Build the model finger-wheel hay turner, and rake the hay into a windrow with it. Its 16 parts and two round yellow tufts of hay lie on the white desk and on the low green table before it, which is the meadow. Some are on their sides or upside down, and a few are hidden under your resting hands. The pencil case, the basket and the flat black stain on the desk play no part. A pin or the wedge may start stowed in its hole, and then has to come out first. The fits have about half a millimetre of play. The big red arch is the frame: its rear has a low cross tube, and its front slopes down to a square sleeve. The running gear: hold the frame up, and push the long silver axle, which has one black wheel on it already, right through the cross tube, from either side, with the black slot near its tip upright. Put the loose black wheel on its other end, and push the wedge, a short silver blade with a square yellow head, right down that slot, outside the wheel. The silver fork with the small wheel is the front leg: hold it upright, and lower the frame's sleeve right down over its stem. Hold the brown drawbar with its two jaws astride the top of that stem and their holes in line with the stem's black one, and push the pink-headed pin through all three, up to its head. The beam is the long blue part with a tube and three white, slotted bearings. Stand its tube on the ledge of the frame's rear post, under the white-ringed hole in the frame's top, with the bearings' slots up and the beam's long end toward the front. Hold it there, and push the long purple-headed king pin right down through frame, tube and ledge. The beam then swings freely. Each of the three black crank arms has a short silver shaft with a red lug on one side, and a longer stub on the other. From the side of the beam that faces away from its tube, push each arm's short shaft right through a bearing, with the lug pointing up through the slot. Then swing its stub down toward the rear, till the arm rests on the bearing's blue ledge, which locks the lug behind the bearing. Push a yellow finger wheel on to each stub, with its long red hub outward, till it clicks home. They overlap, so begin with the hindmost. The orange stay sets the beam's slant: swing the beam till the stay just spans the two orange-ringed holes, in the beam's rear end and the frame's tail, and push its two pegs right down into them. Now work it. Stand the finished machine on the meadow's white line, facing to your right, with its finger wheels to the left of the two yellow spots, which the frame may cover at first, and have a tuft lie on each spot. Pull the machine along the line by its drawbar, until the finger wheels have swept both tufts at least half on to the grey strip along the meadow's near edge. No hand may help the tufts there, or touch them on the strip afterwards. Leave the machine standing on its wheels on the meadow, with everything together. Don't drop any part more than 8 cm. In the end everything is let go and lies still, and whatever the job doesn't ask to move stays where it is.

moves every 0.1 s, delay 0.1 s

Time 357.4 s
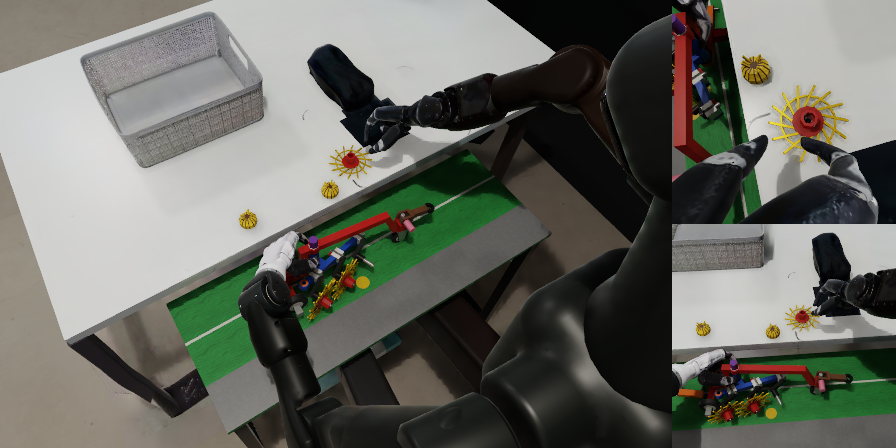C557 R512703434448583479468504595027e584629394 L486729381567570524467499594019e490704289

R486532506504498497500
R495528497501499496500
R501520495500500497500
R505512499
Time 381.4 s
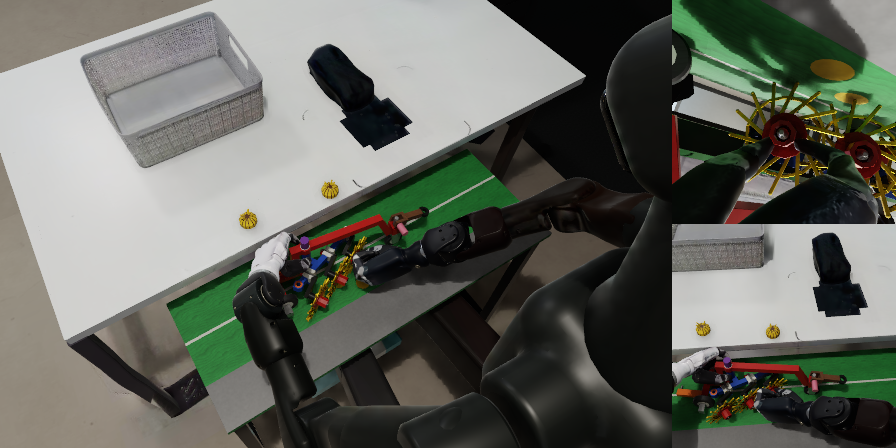C557 R508739384439549563443528423016e601682378 L482729380565572526464499593019e489704289

L512500501501503498490
L512500501500503498490
L512500501500503498490
L512500501500503498490
L512500501500503498490
L512500500500503498490
L512500501500503498490
L512500501500503498490
L512500501500503498490
L512500501500503498490
L512500501500503498490
L509501500500502498532
L506501501500501499532
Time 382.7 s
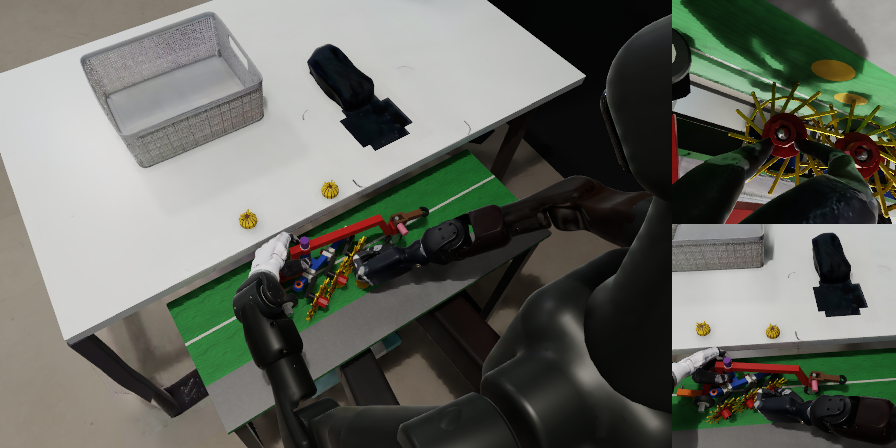C557 R508739384439549562444528422016e601681378 L482729380565571526464499593021e489704289

L503502501500501500522
L502502501500501500506
L502501501
L502501500
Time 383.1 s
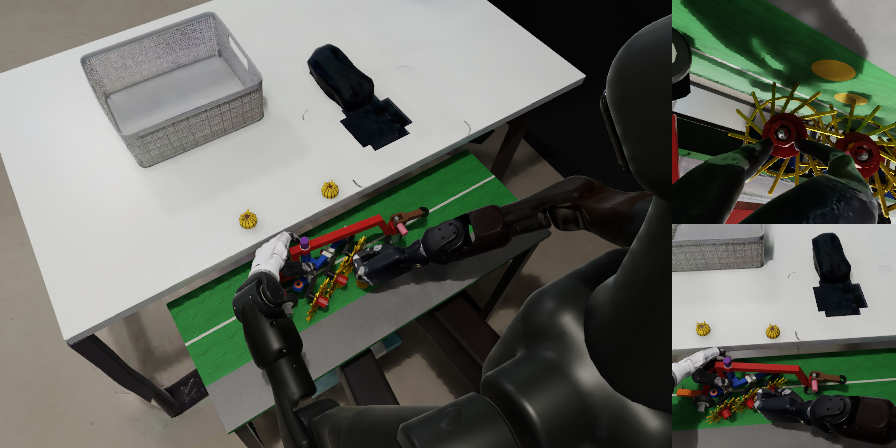C557 R508739384439549562444528422016e601681378 L482729380565572526465498594041e489704289

L503501500
L503501500
L503501500
L503501500
L502501500
L502500500
L502500500
L502500500
L502500500
L502500500
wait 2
L502501500
L502501500
hold
L494492497
L486483494
L476476493
L465471494501497502500
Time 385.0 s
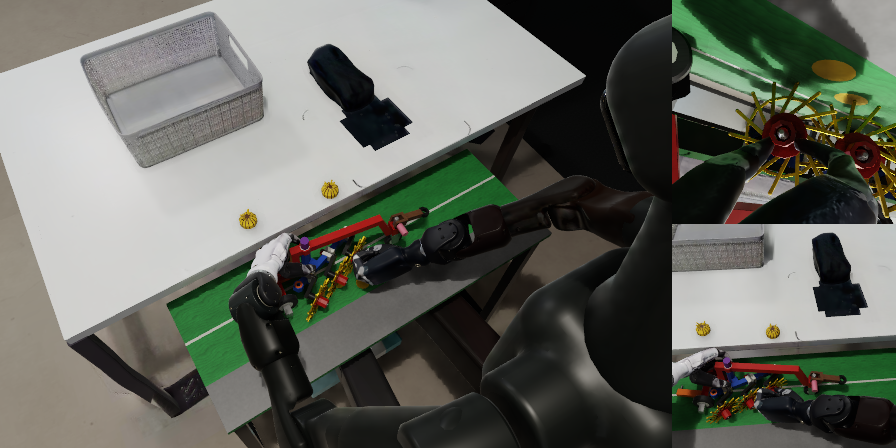C557 R508739384439549562444529422016e601681379 L482727378568570522468501595041e487703288

L458467493502496503500
L466476496502496504500
L466484492501496504500
L463488485500497504500
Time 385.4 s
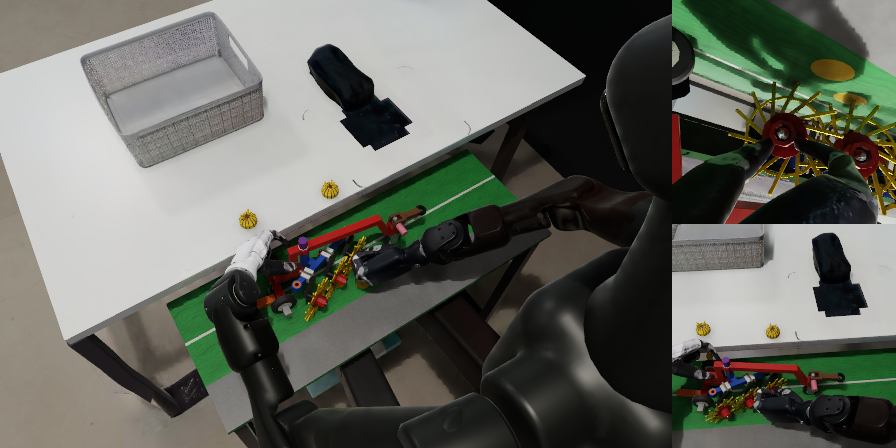C557 R508739384439549562444529422016e601681378 L474719375567571522468500595042e480699286

L455486480500496504500
L462488486500495504500
L468498483500496505500e484491483
L470507477500497505500e486493478
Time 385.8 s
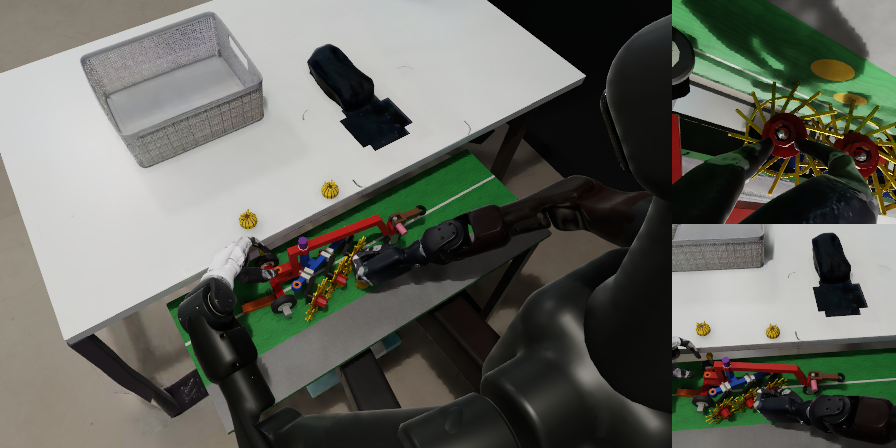C557 R508739384439549562444529422016e601681378 L464717370565573523467500594042e475697282

L466513471498496506500
L471509478498495504500
L476511481500496504500
L476516479500497506500
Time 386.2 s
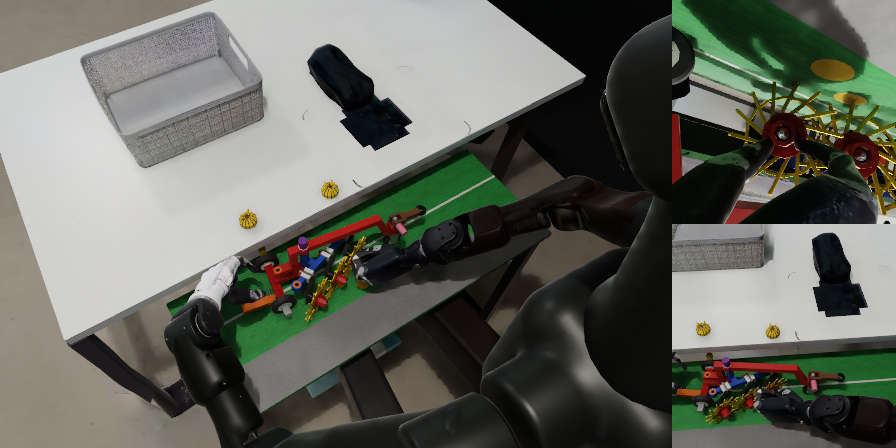C557 R508739384439549562444529422016e601681378 L458722361562576521467500594042e472695276

L474523474498496506500
L477516480499496505500
L481519488499496506500e493494487
L482526493498496509500e493494492
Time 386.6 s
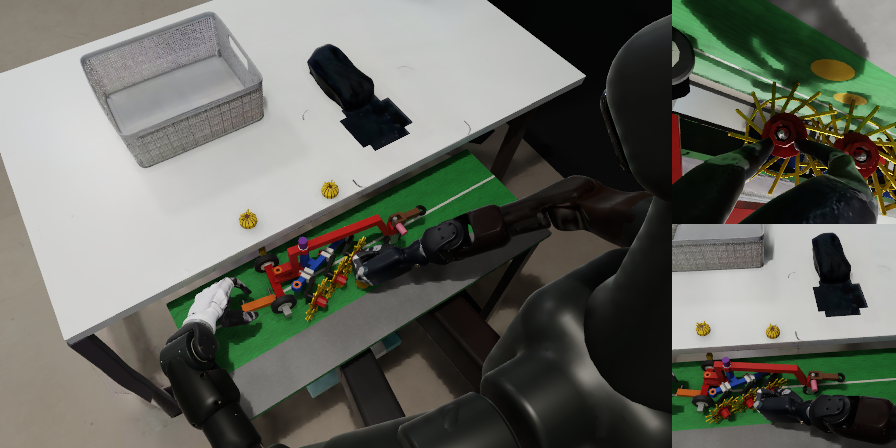C557 R508739384439549562444529422016e601681378 L454731354558579521466500594042e473696271

L483531492496497509500
L486519494498498506500
R499500502500498500490 L489507508500498505500
R499500503500497500490 L491502519501497505500
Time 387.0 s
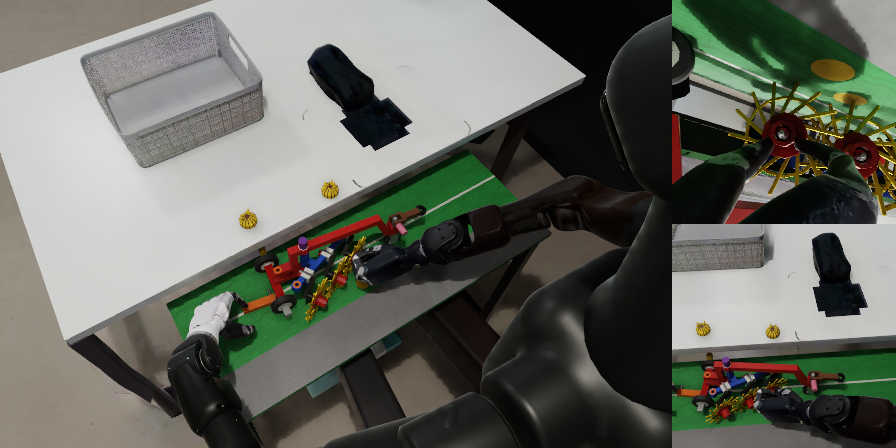C557 R508739384438549562445528422016e601681379 L452742352551584518465501594042e472695270

R499500505500497500490 L493500522501497504500e493494515
R500500505500497500490 L492497521501498504500e490491513
R500500505 L488497513500498505500
R500500506501498500490 L487496510501497504500
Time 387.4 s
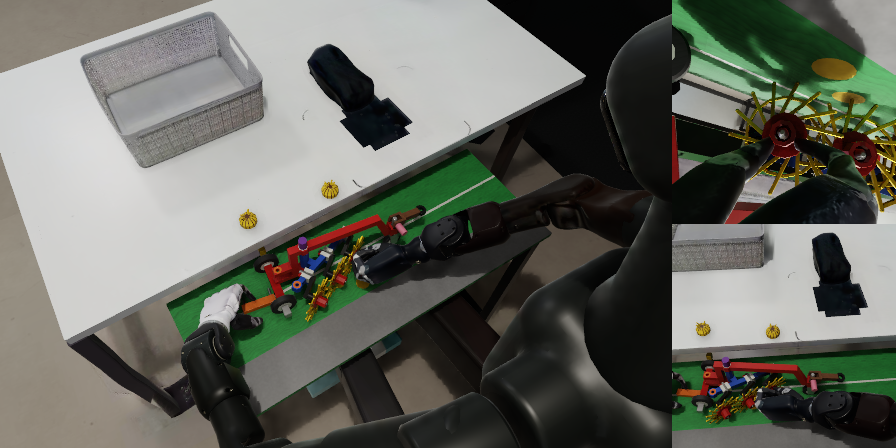C557 R507739384435549558448527419016e601681379 L454746358550585517466501594042e472695274

R499500506501497500490 L489497508501498503500
R499500506 L491499507501498503500
R500500507501498499490 L491499507502498503500
R500500506 L491498507502497503500e494494502
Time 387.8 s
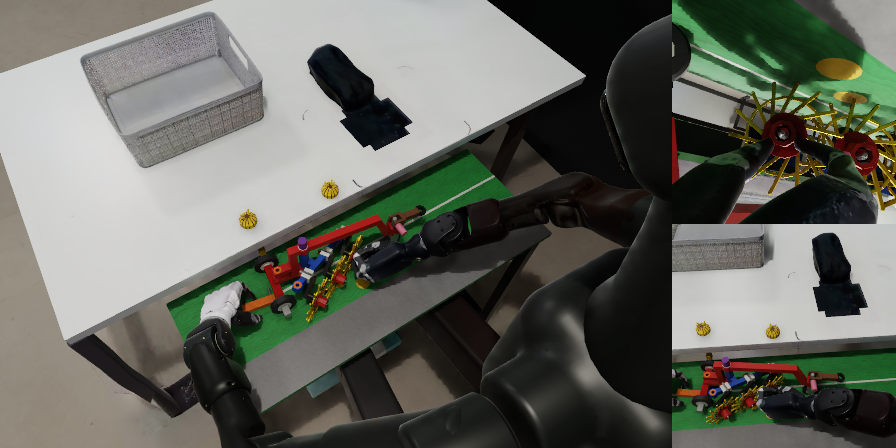C557 R507739385433549556451527417016e600680379 L454747360548586517465501594042e471695276

R500500506501498499490 L491498506501498503500e493493502
R500500505 L489496504500498503500
R500500505 L486493504502497503500
R500500504 L486492503502497503500
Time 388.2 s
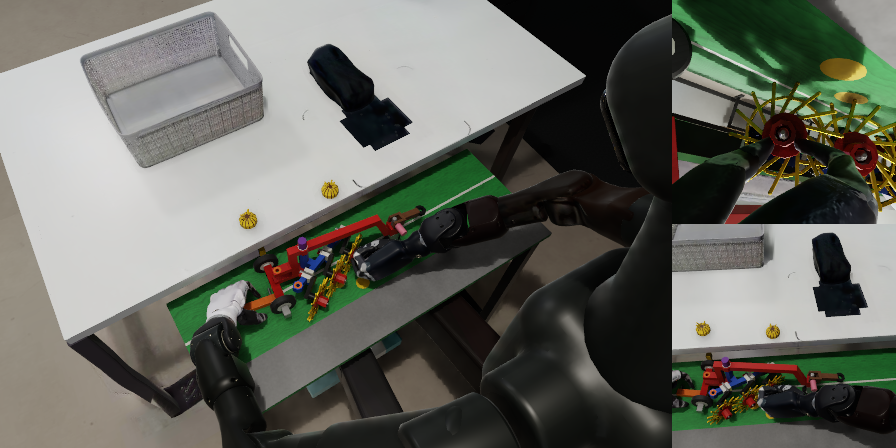C557 R507739386432549554454527416016e599679380 L456749361548586516466501594042e471694277

R500500503 L487493502502498502500
R500500503 L487493502501498502500
R500500502 L486493502501497503500
L490493502502498502500
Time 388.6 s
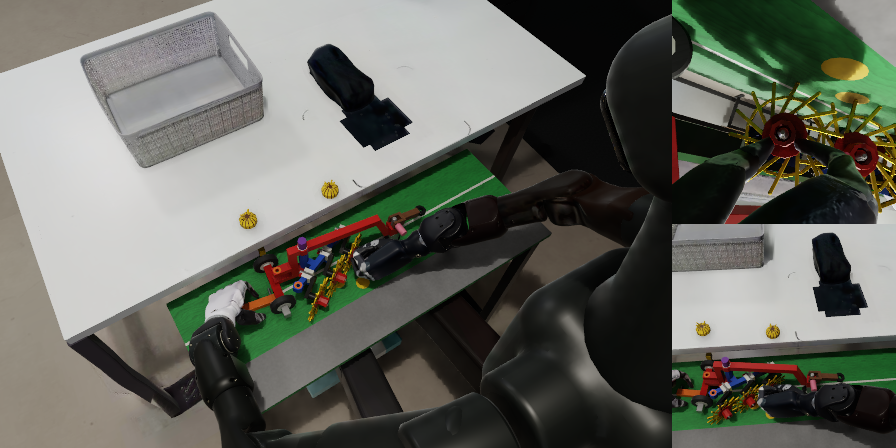C557 R507739386432549554453527416016e599679380 L455749361548586517465501594042e471694277

L494496501
L497498500
L498499500
hold
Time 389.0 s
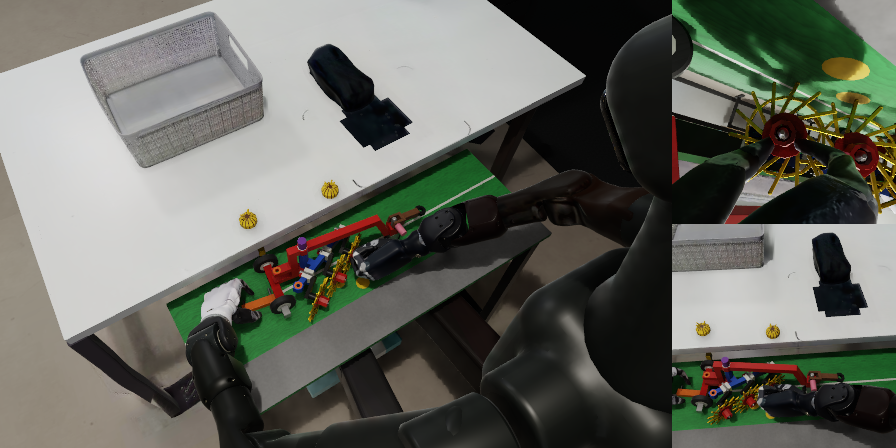C557 R507739386432549554453528416016e599679380 L453748362547587519463500593042e470694277

hold
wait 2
L502504502
L504508503
L506509502
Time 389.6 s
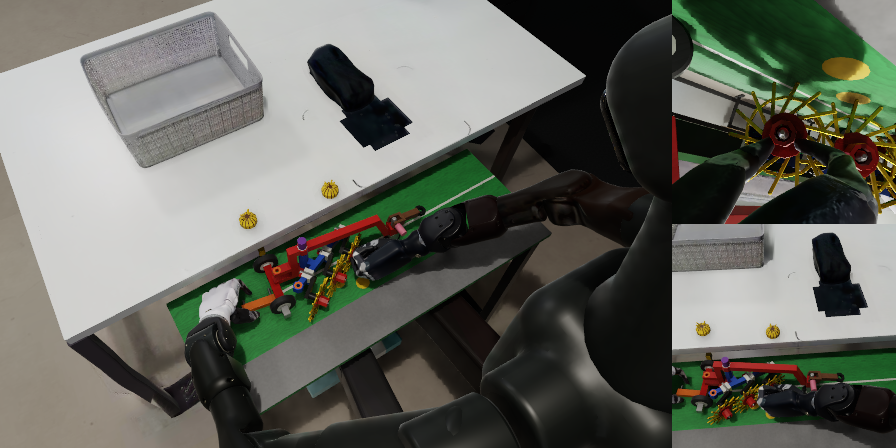C557 R507739386432549554453528416016e599679380 L452748362546587520462499593042e471694277

L508508503
L507508502
L507508502
L507508502e498498502
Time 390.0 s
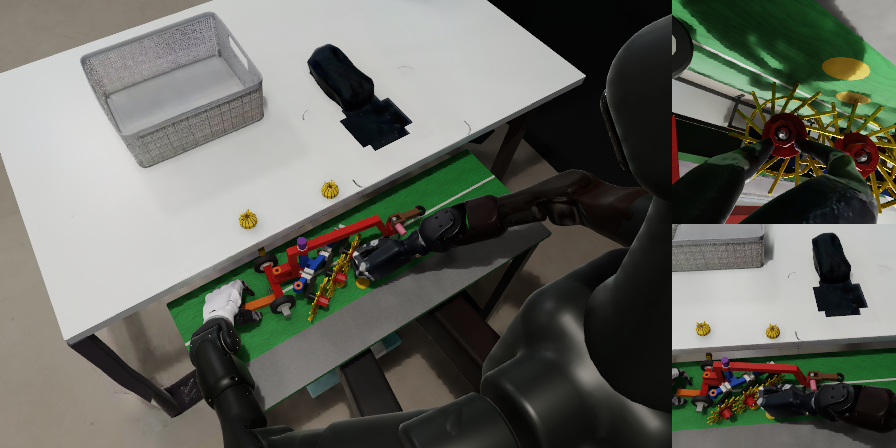C557 R507739386432549554453528416016e599679380 L454751363546587520462499593042e471694278

L506505502e496496501
L503503500499501501478
L500503498499500501478
L501502498499500500491
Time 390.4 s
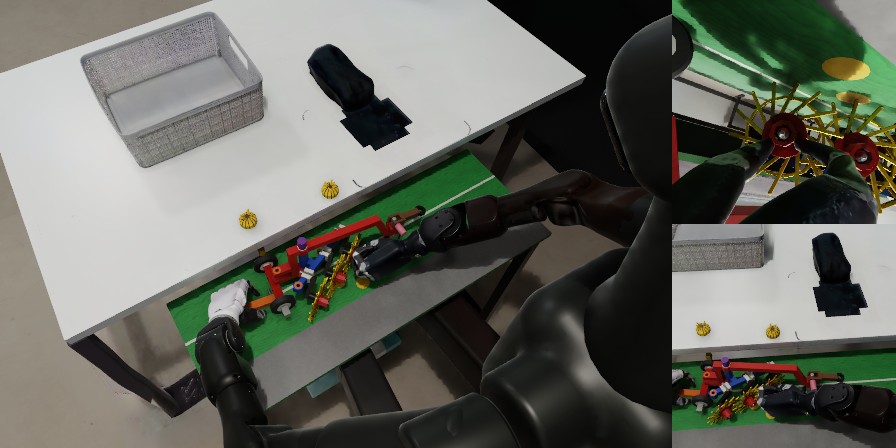C557 R507739386432549554453528416016e599679380 L456752364546586520463498593030e471694279

L501502498
L501502498
L501502499
hold
L501500500500500500477
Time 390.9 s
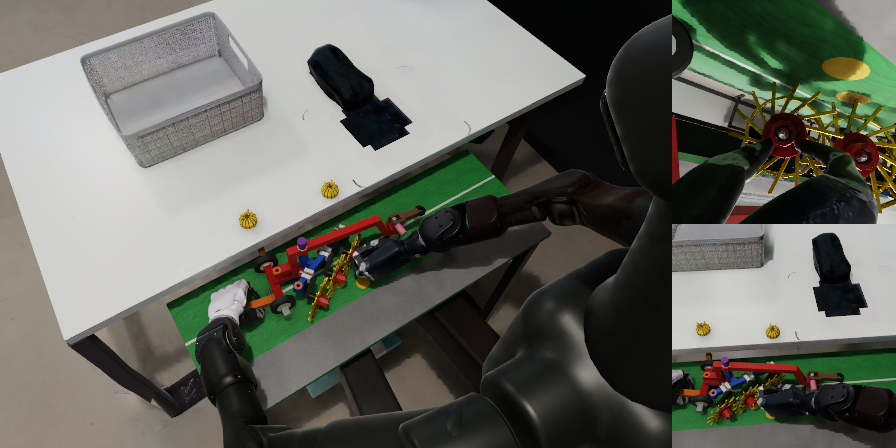C557 R507739386432549554453528416016e599679380 L456752364546587520463498593024e471694279

L501500500500500500477
L500500500500500500487
L500500500500500500487
L501500500500500500487
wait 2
